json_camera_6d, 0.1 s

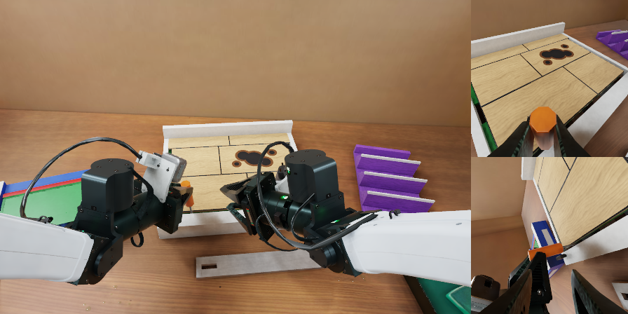R -8 75 585, -72 -9 69, 29 86 41, 39. L -99 65 615, 51 -23 83, 84 33 -43, 18. Camera 590, 3 -72 -69
{"right": {"position": [-0.008, 0.075, 0.585], "rotation": [0.632, -0.494, 0.597, 0.286, 0.865, 0.412], "gripper": 0.039}, "left": {"position": [-0.099, 0.065, 0.615], "rotation": [0.177, -0.916, -0.361, 0.843, 0.331, -0.425], "gripper": 0.018}}

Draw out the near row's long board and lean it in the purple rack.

{"right": {"position": [-0.005, 0.083, 0.597], "rotation": [0.798, -0.285, 0.531, 0.138, 0.944, 0.298], "gripper": 0.038}, "left": {"position": [-0.101, 0.038, 0.594], "rotation": [0.150, -0.901, -0.407, 0.846, 0.331, -0.419], "gripper": 0.002}}
